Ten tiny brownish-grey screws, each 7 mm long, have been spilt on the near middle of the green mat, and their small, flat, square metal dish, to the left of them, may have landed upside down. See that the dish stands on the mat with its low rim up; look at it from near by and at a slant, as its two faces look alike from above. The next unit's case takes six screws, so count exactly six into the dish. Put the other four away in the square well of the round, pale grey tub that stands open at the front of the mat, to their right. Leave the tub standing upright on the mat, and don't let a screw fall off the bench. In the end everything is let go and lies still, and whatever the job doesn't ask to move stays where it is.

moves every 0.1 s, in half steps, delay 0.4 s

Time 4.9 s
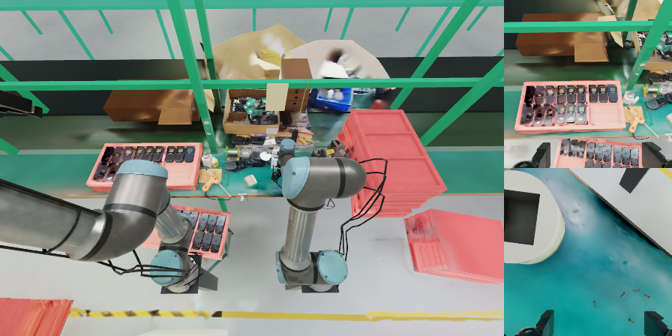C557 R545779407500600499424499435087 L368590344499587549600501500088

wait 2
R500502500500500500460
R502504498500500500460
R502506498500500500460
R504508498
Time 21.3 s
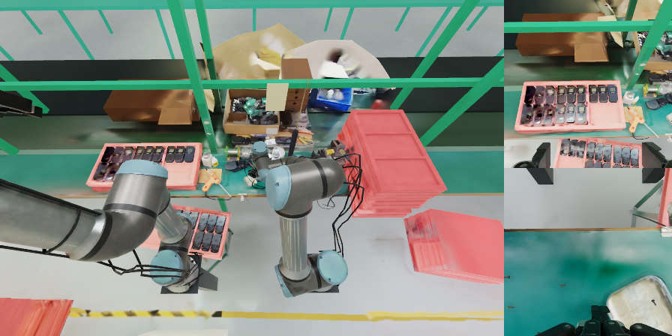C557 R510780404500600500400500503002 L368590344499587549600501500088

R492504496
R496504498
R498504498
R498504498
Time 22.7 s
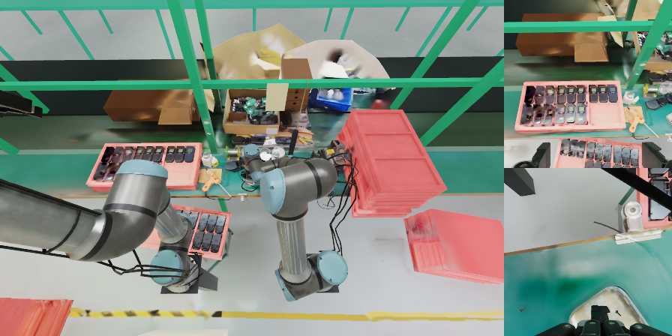C557 R502781401500600500401500515002 L368590344499587549600501500088

R500492502
R500494502
R500496502
R500498502
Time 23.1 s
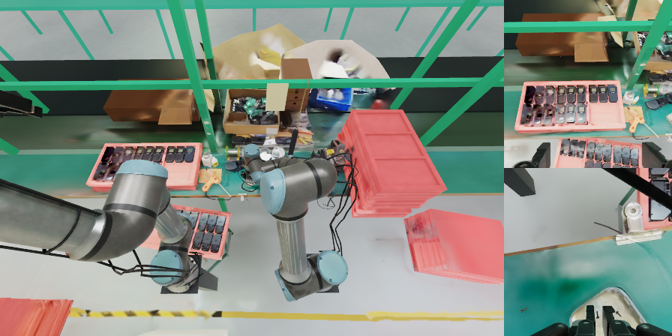C557 R502781401500600500401500515012 L368590344499587549600501500088

hold
hold
hold
R527500520500516500500
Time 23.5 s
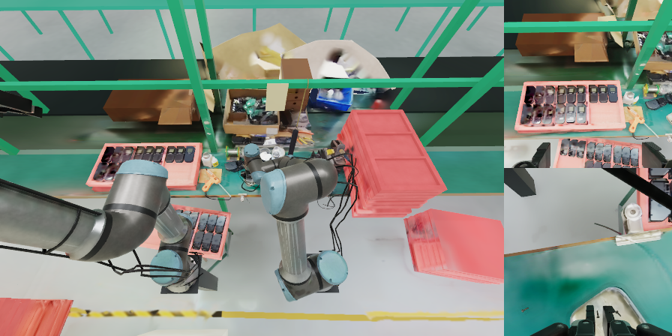C557 R502780401500600500401500515012 L368590344499587549600501500088

R587498557500550500500
R647496588500586500500
R663496593500594500500
R632498572498576500500
R590500545498550500500
R551502523498528500500
R526504509498514500500
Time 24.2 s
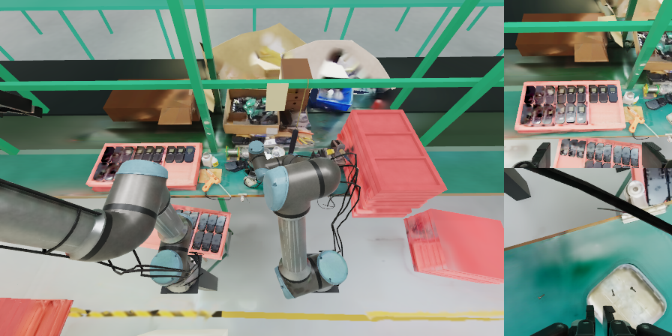C557 R510779407500600500405500532012 L368590344499587549600501500088

R512504503498506500500
R504504500
R502504498
R498504498
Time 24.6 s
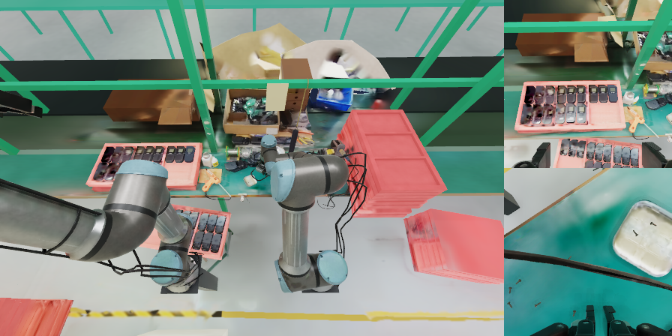C557 R523779414500600500416500555012 L368590344499587549600501500088

hold
hold
hold
hold
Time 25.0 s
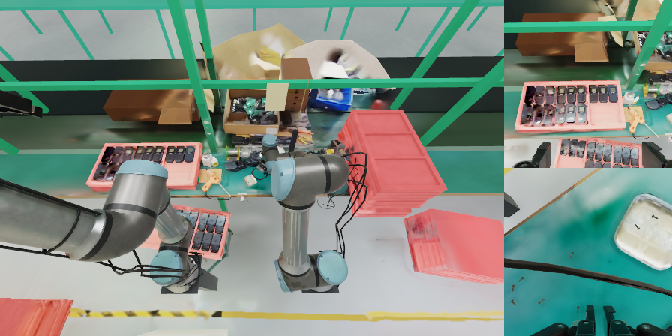C557 R524779414500600500418500557012 L368590344499587549600501500088

hold
hold
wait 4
R510504495
R517508489
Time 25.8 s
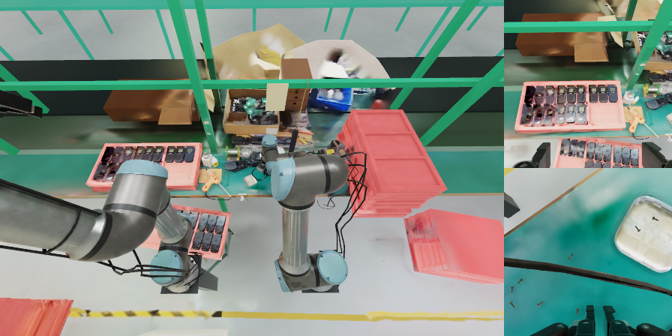C557 R524779414500600499417500556012 L368590344499587549600501500088

R523510483
R527512481
R525510483
R521512487
R517512491
R512512495
R508510496
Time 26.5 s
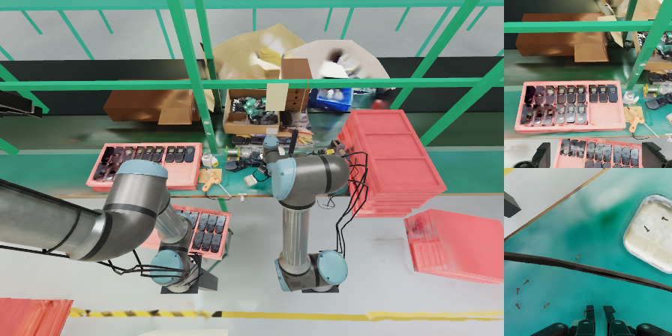C557 R526781413500600499417500556012 L368590344499587549600501500088

R506510496
R504510496
R502508498
R502506498
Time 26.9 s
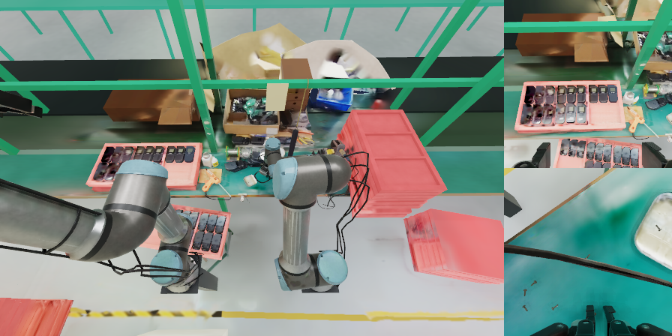C557 R528782411500600500417500556012 L368590344499587549600501500088

R502504498500500500488
R502502498500500500488
R502502498500500500488
hold
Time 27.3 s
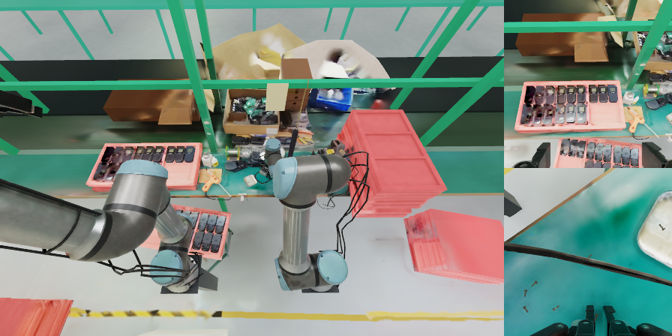C557 R528783411500600500417500556012 L368590344499587549600501500088

hold
hold
R500494502
R498488502
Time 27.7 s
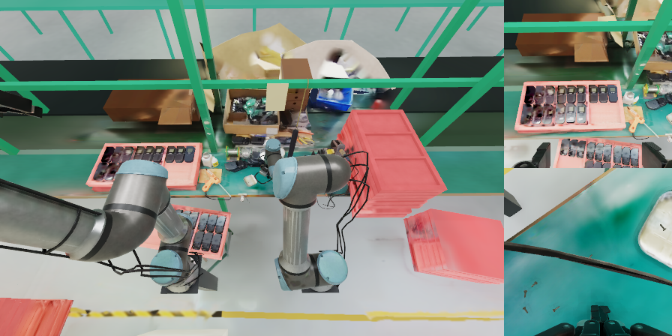C557 R528783411500600500417500556002 L368590344499587549600501500088

R490480507
R481472513
R475468519
R475474517
R481480513
R487486509
R492490506
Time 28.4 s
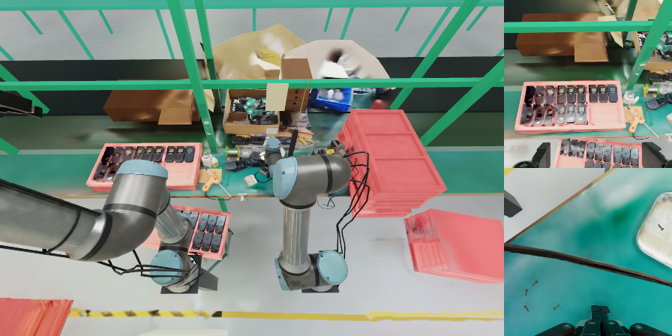C557 R528782411500600499417500556002 L368590344499587549600501500088

R496492504
R496494502
R498496500
hold
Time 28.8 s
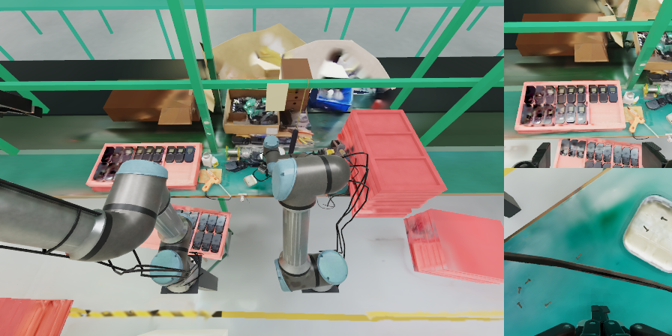C557 R525780413500600499417500556002 L368590344499587549600501500088

hold
hold
hold
hold
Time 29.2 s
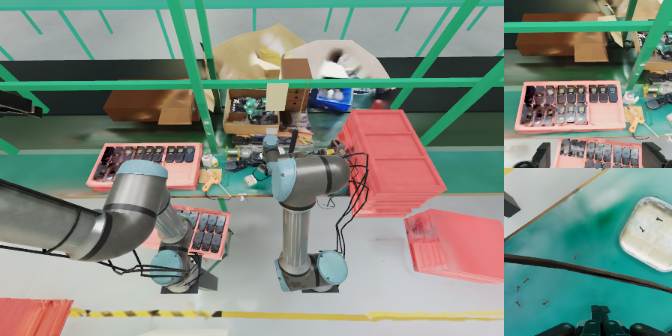C557 R525779413500600500417500556002 L368590344499587549600501500088

R494504498500502500498
R472504494500510500498
R443506489500520500498
R411508479500530500498
R383512471500538500498
R368512462500542500498
R364514458500542500498
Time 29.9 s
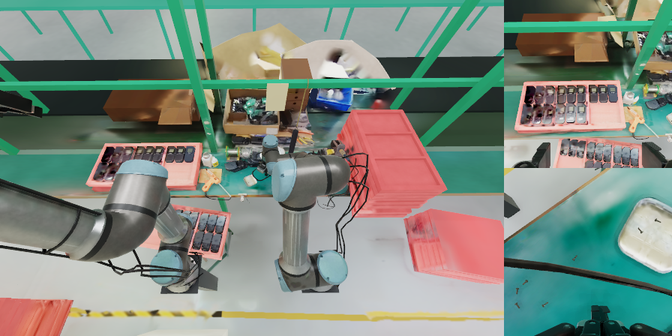C557 R524778413500600500418500557002 L368590344499587549600501500088

R376512457500540500498
R402510464498532500498
R435508474498522500498
R461506484498512500498
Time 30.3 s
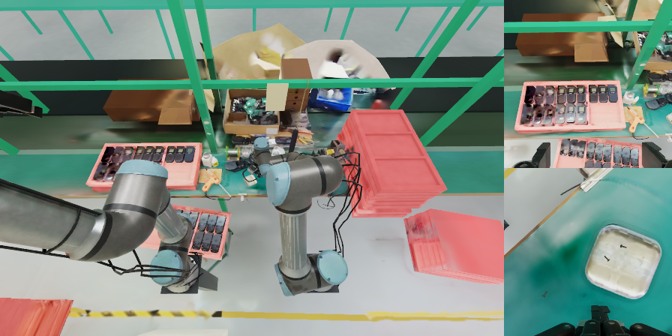C557 R511779410500600500427500569002 L368590344499587549600501500088

R480504493500506500498
R490504495
R494502498
R498502500
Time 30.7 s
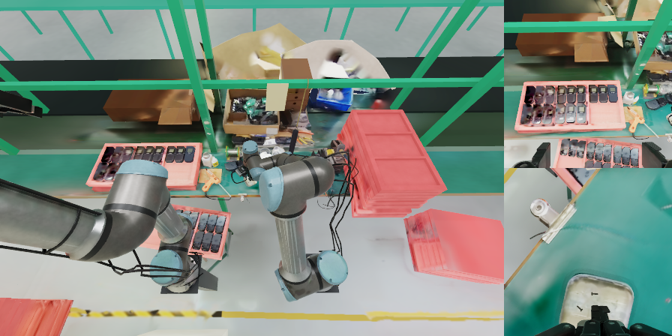C557 R499780406500600500438500578002 L368590344499587549600501500088

hold
hold
hold
hold
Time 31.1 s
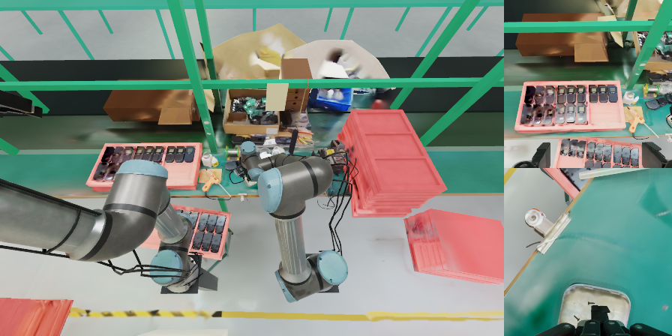C557 R497780405500600500439500579002 L368590344499587549600501500088

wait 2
R500496500500500500514
R500492500500500500511
R500492500500500500511
R500492500500500500511
R500492502
R500494502
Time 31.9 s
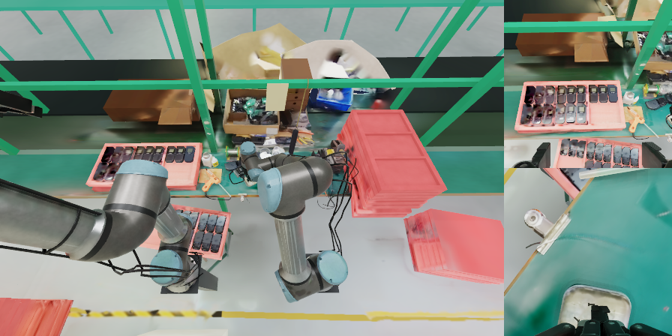C557 R497781405500600500439500579002 L368590344499587549600501500088

R500496502
R500496502
hold
hold
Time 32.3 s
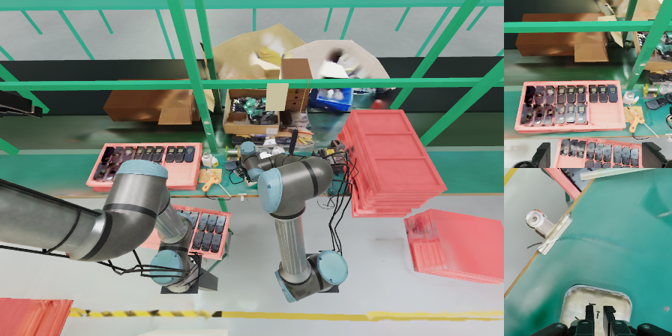C557 R497780404500600500439500579013 L368590344499587549600501500088

hold
hold
hold
R534500496
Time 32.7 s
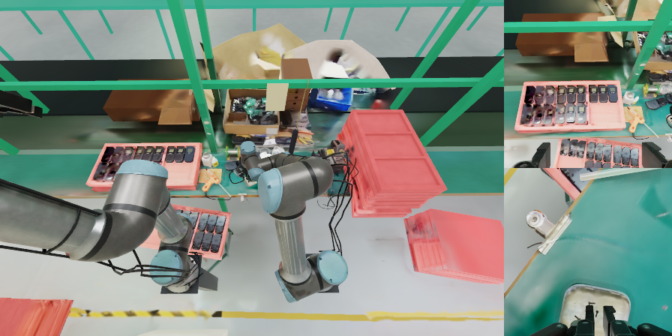C557 R497780405500600500439500579013 L368590344499587549600501500088

R609498482500504500500
R677496460500506500500
R691496451500508500500
R653498457500506500500
R600498468
R553500479
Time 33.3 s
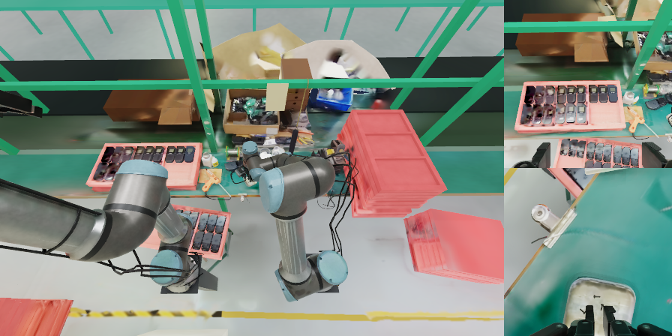C557 R502780404500600500439500579013 L368590344499587549600501500088

R525500489
R510500495
R504500496
hold
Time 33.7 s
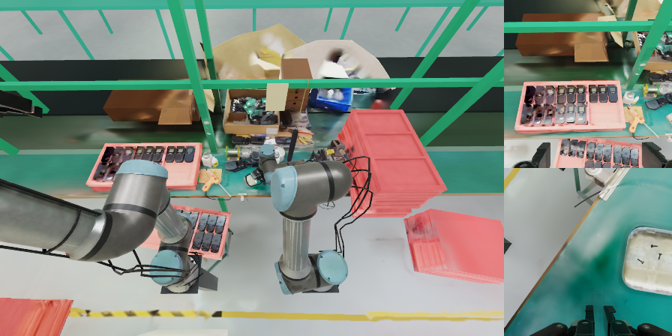C557 R521779400500600500441500581013 L368590344499587549600501500088

hold
hold
hold
hold
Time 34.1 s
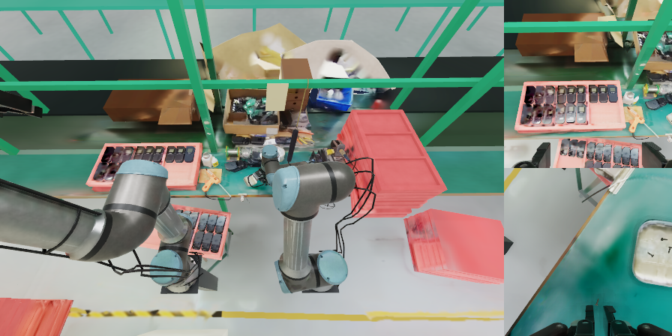C557 R523779399500600500442500581013 L368590344499587549600501500088

R494508498
R490514495
R488518493
R490522491
R492522494
R494518494
R496516496
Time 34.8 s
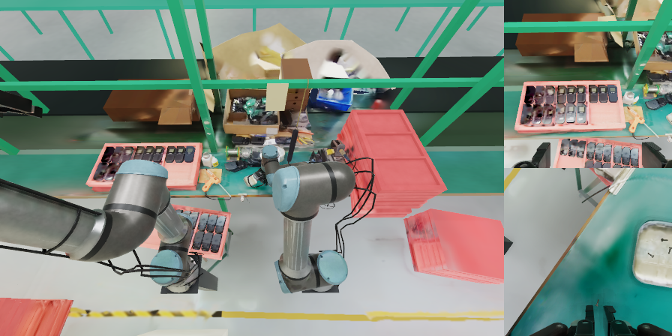C557 R523779398500600500442500581013 L368590344499587549600501500088

R498512496
R498510498
R500508498
R500506498
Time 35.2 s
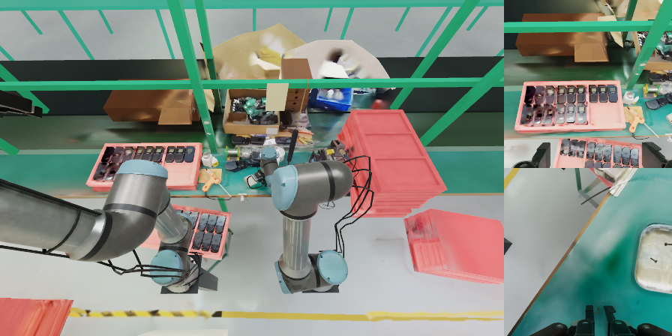C557 R522781398500600500442500581013 L368590344499587549600501500088

R500506498498500500487
R500504498498500500487
R500504498498500500487
hold
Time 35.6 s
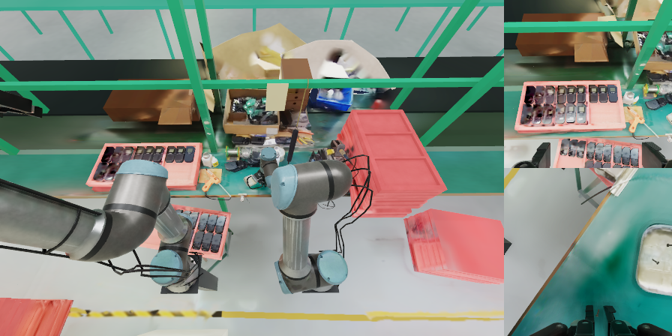C557 R522782398500600500442500581013 L368590344499587549600501500088

hold
hold
R498494502
R498486502
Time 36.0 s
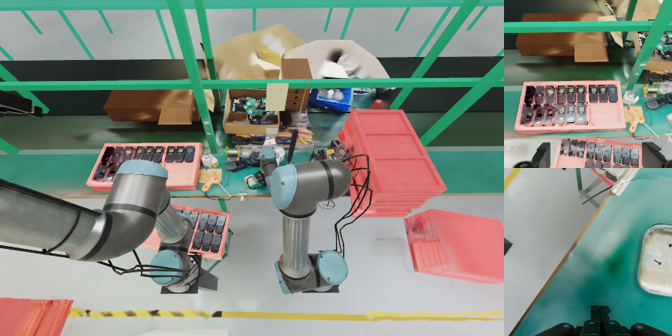C557 R522783397500600500442500581002 L368590344499587549600501500088

R491480510
R485474517
R479468525
R481474521
R485480515
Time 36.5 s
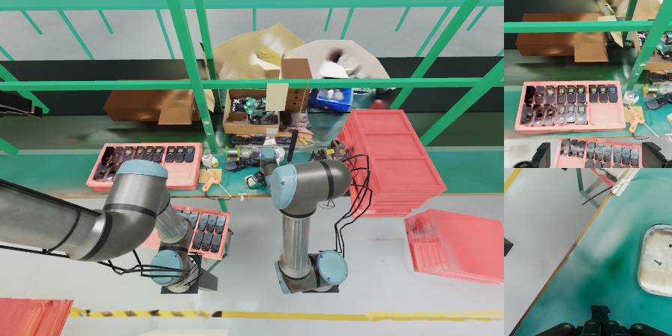C557 R522783397500600499442501581002 L368590344499587549600501500088

R491486510
R496490506
R498492504
R500496502
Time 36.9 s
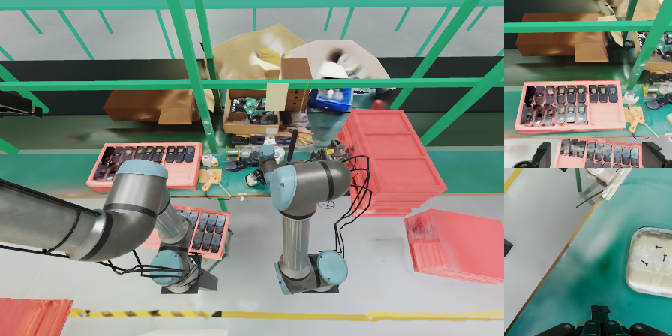C557 R520780399500600499442501581002 L368590344499587549600501500088

hold
hold
hold
hold
